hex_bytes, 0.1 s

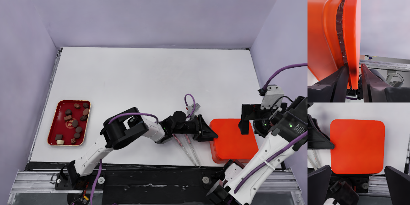R 352 695 329, -4 75 66, 100 0 5, 83. L 260 877 359, 99 13 3, 13 -99 0, 18. Camera 951, 0 86 52, 100 0 0

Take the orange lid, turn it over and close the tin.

8008008008008008000877EF80A7D37B7815824CE5
